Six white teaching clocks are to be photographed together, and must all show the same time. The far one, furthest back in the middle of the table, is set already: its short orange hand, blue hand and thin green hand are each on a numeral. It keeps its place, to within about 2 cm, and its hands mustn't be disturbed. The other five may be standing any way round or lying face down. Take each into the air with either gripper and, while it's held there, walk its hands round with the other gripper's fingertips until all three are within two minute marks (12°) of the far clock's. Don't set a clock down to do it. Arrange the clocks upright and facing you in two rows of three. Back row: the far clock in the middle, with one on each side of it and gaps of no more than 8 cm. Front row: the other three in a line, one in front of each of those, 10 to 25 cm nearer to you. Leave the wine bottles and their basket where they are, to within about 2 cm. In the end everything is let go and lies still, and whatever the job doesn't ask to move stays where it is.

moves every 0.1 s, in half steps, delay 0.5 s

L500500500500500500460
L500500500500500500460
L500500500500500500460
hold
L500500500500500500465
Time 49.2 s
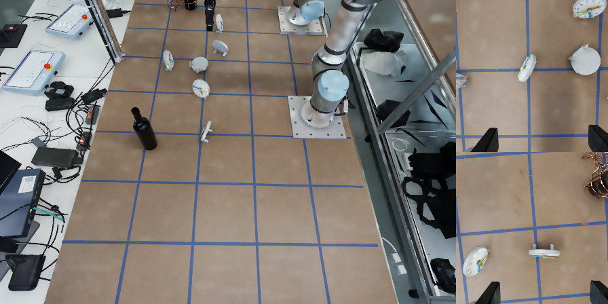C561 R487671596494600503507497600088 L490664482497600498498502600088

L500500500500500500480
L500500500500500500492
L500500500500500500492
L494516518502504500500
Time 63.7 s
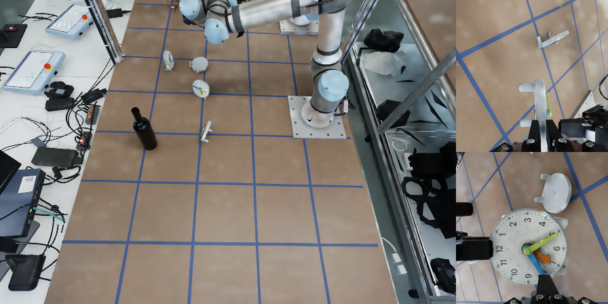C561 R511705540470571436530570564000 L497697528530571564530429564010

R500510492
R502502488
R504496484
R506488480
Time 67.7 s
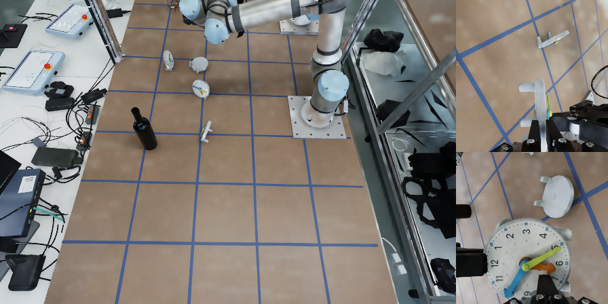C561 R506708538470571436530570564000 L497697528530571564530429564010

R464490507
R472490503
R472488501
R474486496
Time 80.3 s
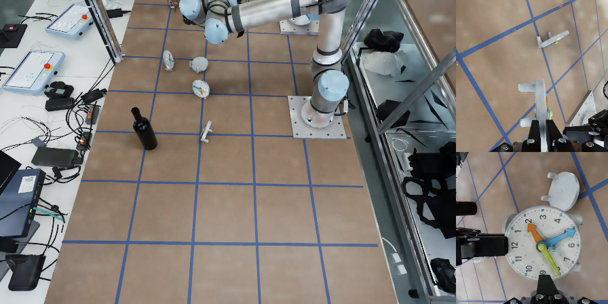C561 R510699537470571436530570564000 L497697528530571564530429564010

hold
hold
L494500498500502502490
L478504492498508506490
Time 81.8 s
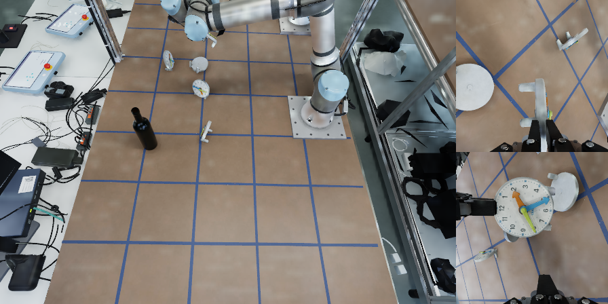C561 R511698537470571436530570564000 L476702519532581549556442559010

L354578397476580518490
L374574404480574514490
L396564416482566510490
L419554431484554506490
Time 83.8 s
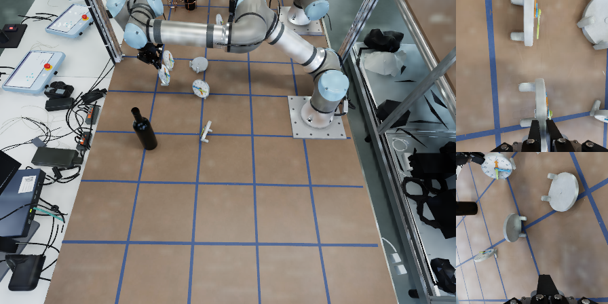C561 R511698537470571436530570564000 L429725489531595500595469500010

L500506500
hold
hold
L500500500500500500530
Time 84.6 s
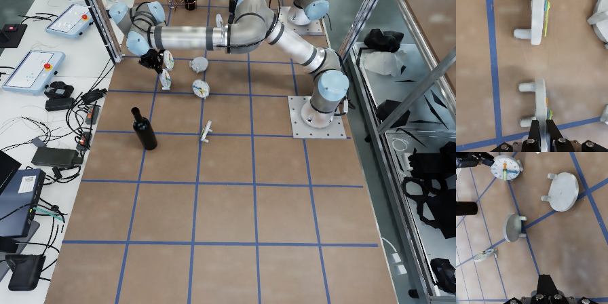C561 R511698537470571436530570564000 L429732489531595500595469500010

L498488500500500500505
L494480500
L492472500
L492466500
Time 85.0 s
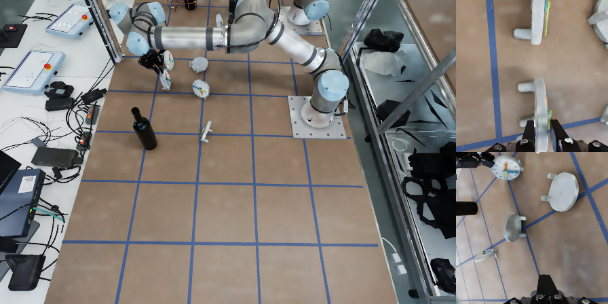C561 R511698537470571436530570564000 L429732489532595500595468500034

L492462500
L492460500
L494458500
L496468498
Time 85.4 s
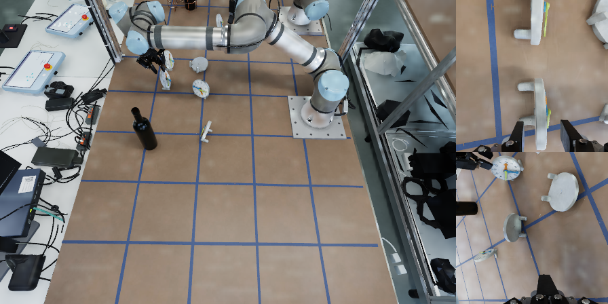C561 R511698537470571436530570564000 L429731489532595500595468500040

L498478498
L498488500
L498494500
hold
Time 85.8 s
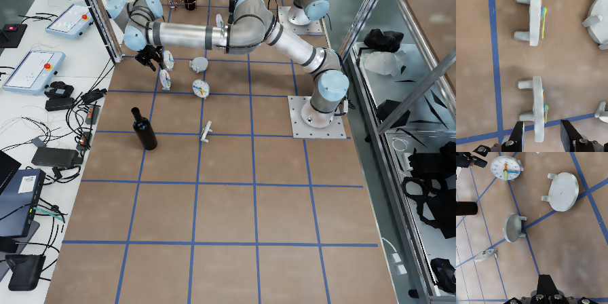C561 R511698537470571436530570564000 L428725489531595500595468500040

hold
hold
hold
R500500500502498500540
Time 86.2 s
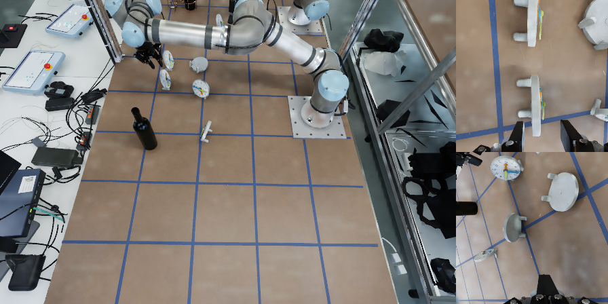C561 R511698537470571436530570564000 L427723489532595500595468500040

R500500500502498500540
R500500500502500500540
R500500500500500500540
R502500500500500500530
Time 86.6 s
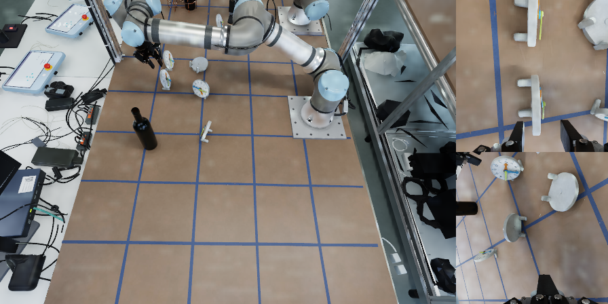C561 R511698537470571436530570564000 L427723489532595500595468500040

R500498500500500500514
hold
hold
R496504506500504496500
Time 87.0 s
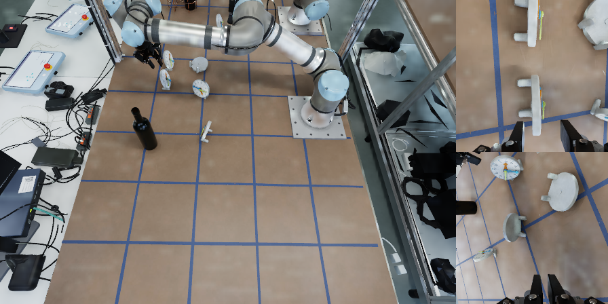C561 R511698537471572437530570565032 L427723489532595500595468500040

R480516518504512488500
R459532541508524474500
R435554569515540456500
R418572598521554440500
R408588628527568427500
R409596654532580417500
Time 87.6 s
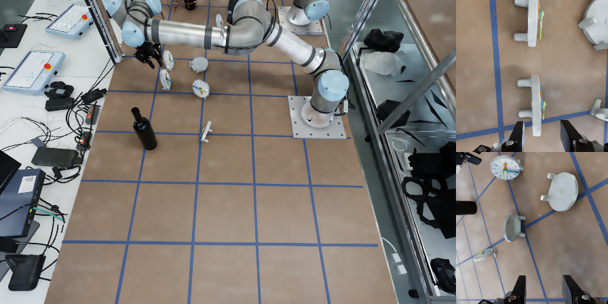C561 R511698538471572437531570565039 L427723489532595500595468500040

R417600676538588411500
R432596693544594409500
R448586703550594409500
R466572705552592411500
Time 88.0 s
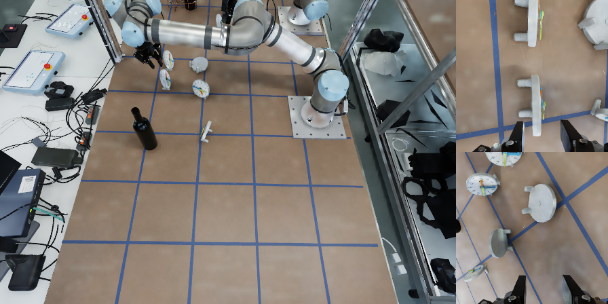C561 R503704546475581446554557561039 L427723489532595500595468500040

R482556700554586417500
R493540686553578427500
R503528664549566437500
R507516636541552449500
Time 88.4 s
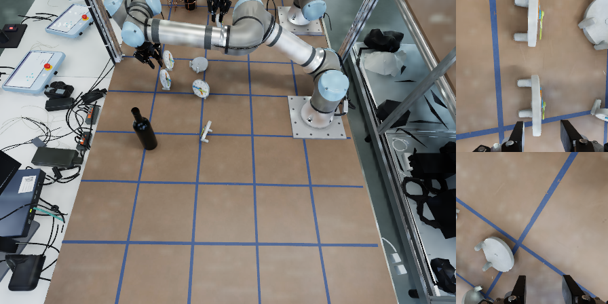C561 R492717570495595470591517537039 L427723489532595500595468500040

R508510600531538463500
R505506566520524476500
R505504538512514486500
R502504520506506492500
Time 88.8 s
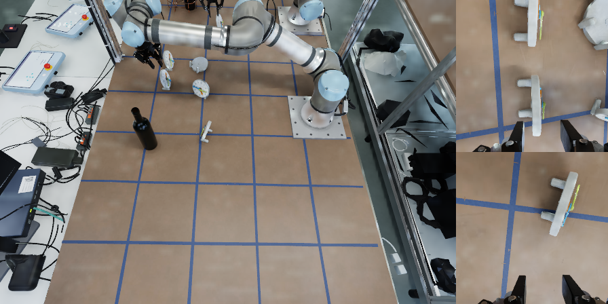C561 R490722590517598487598484508039 L427723489532595500595468500040

R502504510
R500504506
R500504504
hold
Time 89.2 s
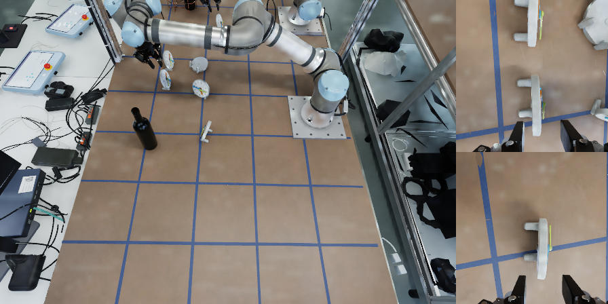C561 R491723602530595496595470490039 L427723489532595500595468500040

hold
hold
hold
hold
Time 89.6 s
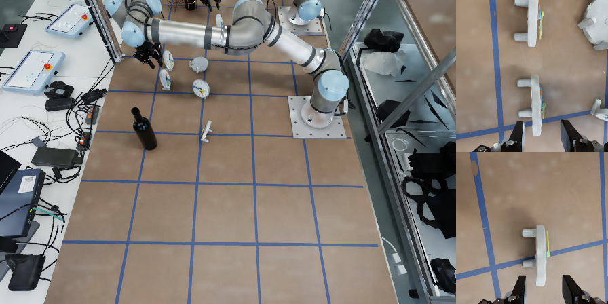C561 R491724603531595496594469489039 L427723489532595500595468500040

hold
R506518500
R518552502
R524570502
R522562502
R516544502
R510526500
R506514500
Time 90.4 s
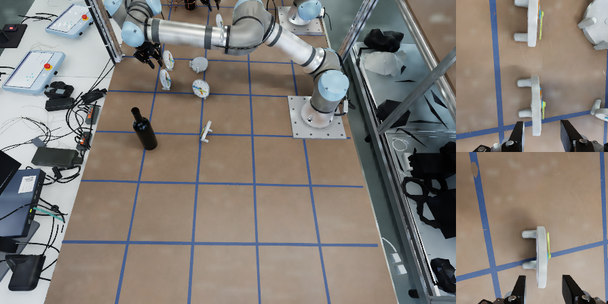C561 R492726603531595496594469489039 L427723489532595500595468500040

R504506500
hold
hold
R500496500
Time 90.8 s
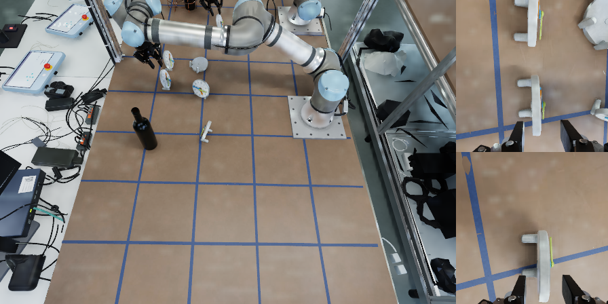C561 R494732603531595496594469489039 L427723489532595500595468500040

R498496500
R498496500
R498496500
R498496500
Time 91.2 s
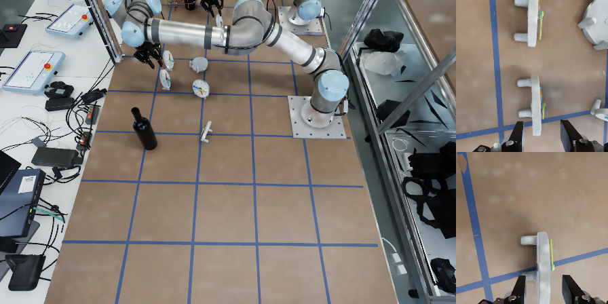C561 R494733603531595496594468489039 L427723489532595500595468500040

hold
hold
hold
R500498500500500500460
R500500500500500500460
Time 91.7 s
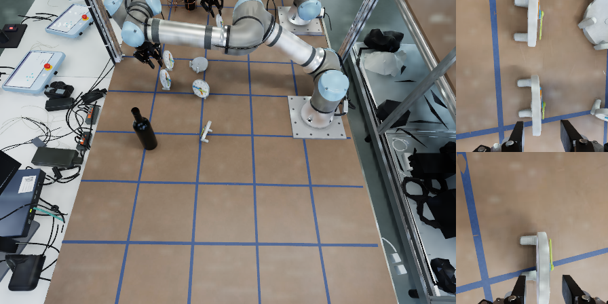C561 R494733603532595496594468489039 L427723489532595500595468500040

R500500500500500500460
hold
R500500500500500500471
R500500500500500500486
R500500500500500500489
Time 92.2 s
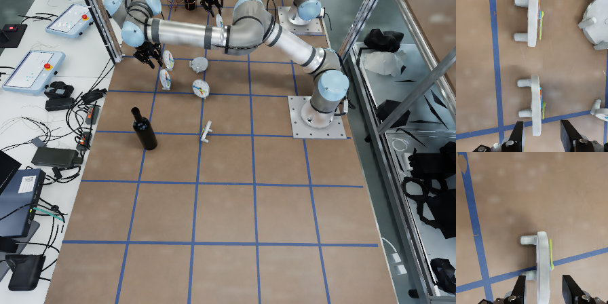C561 R494733603531595496594468489034 L427723489532595500595468500040

R500500500500500500489
R500500500500500500489
hold
hold
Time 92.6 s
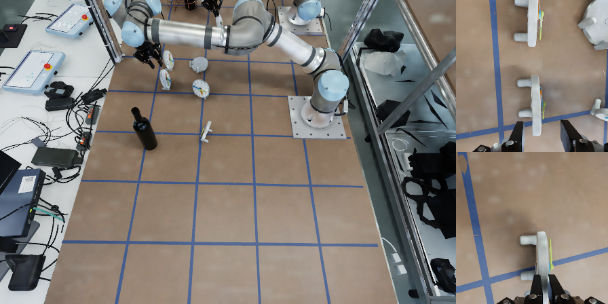C561 R494733603531595496594468489010 L427723489532595500595468500040

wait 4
R500496500
R500490500
R500480500
R500470500
R500464500
R500460500
R500468500
R500478500
R500488500
R500494500
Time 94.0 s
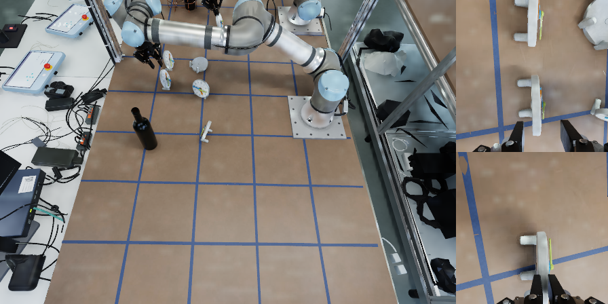C561 R494730603531595496594468489010 L427723489532595500595468500040

hold
hold
hold
R500500494498502500490
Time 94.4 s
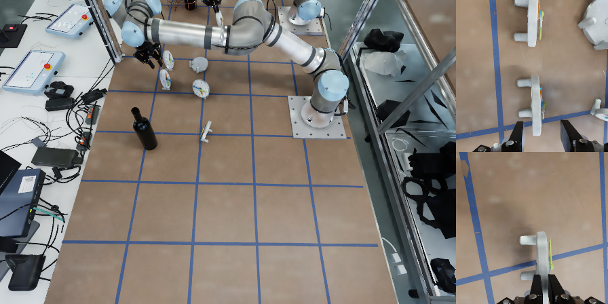C561 R494726603531595496594468489010 L427723489532595500595468500040

R500498478496510500490
R501492452492522498490
R501482422488536496490
R502472392484550494490
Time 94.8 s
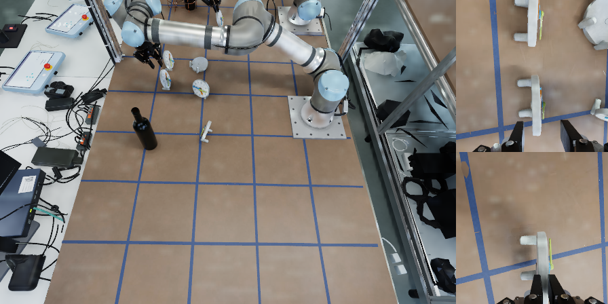C561 R494726603531595496594468489010 L427723489532595500595468500040

R504460366480564490490
R505448344476574484490
R507434328474582478490
R509422320471586473490
R509412318469586467490
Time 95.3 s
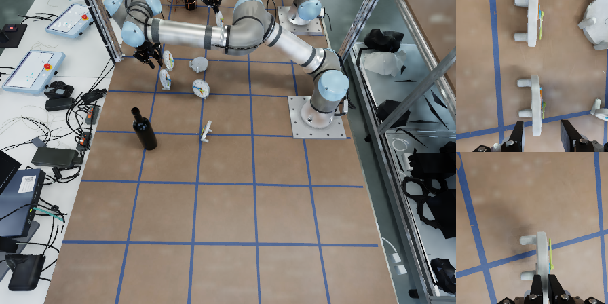C561 R494725597531594490592467480010 L427723489532595500595468500040

R511406322469584463490
R509402332471578459490
R509404348473570458490
R508410368477560460490
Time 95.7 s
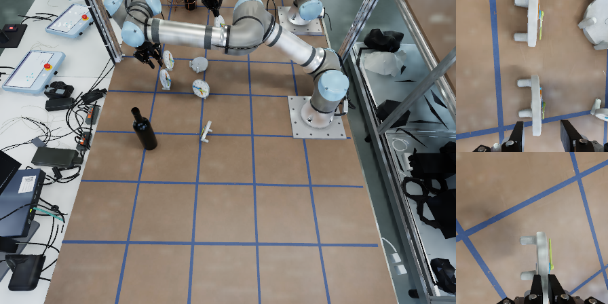C561 R495717576531589468577457454010 L427723489532595500595468500040

R508424392481548464490
R507442420485536472490
R505462448490522482490
R501478470494514490490
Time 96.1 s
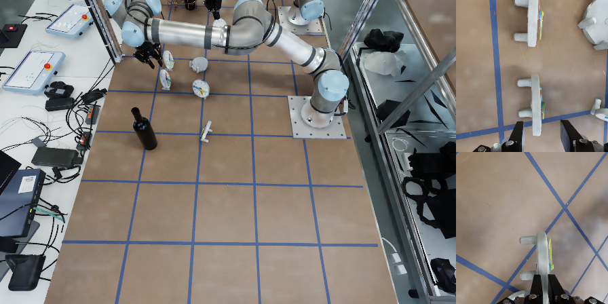C561 R496707558530581449554442440010 L427723489532595500595468500040

R502488484498506494490
R500494492
R500498496
hold
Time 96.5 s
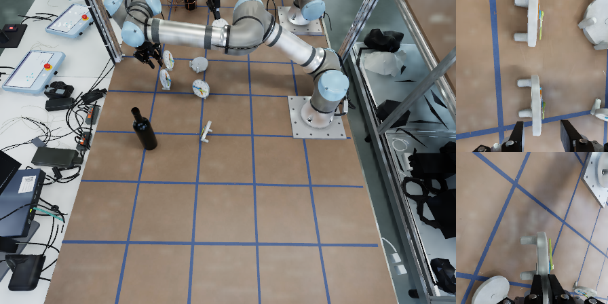C561 R497698545530572438533431436010 L427723489532595500595468500040

hold
hold
L500500500500500500460
L500500500500500500460
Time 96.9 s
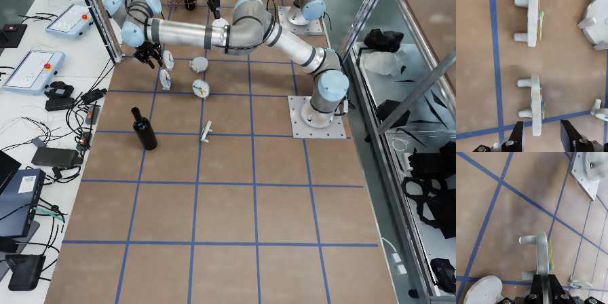C561 R497697544530571436530430436010 L427723489532595500595468500040

L500500500500500500460
L500500500
L500500500500500500473
L500500500500500500489
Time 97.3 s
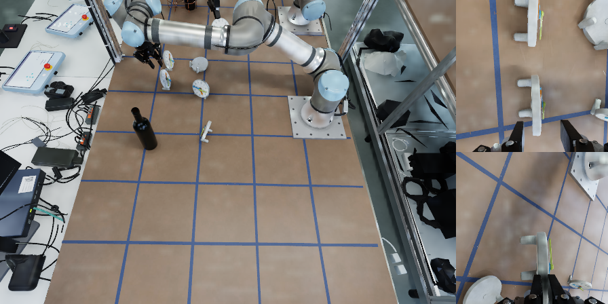C561 R497697543530571436530429436010 L427723489532595500595468500040

hold
L500500500
L502496500
L502488500504502502500
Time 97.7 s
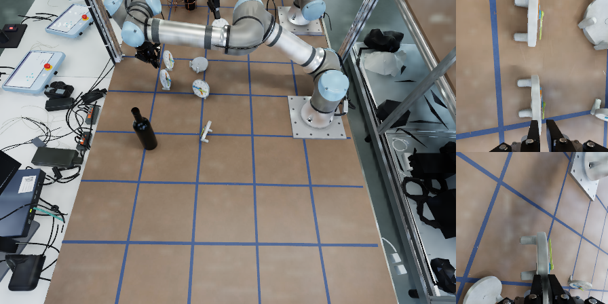C561 R497697543530571436530429436010 L427723489532595500595468500000

L506476502508506504500
L508460506514510508500
L514442508520514512500
L522428512526518518500
L530414513530524521500
L542402515534528525500
L554392519539532529500
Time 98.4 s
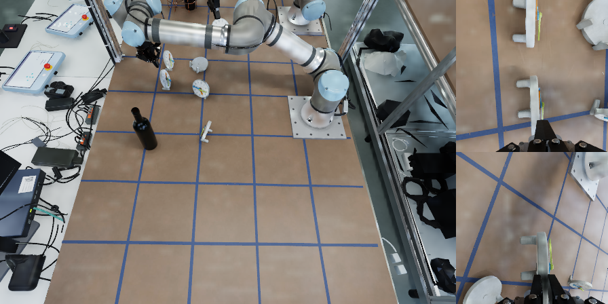C561 R497697543530571436530429436010 L428721489530595502595470497000

L568386521541536533500
L582384524543540539500
L599384526543542543500
L615388528541544547500
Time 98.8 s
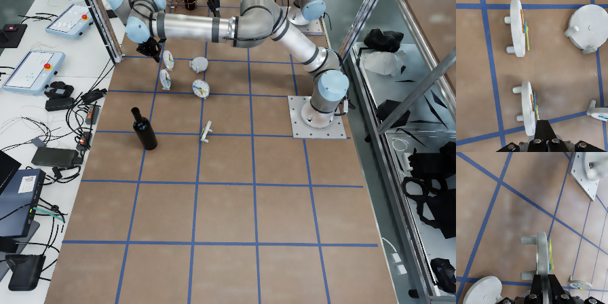C561 R497697543530571436530429436010 L430713490525596509596477487000

L629394532539546551500
L641404533537548555500
L653414537535548557500
L661426539533548559500
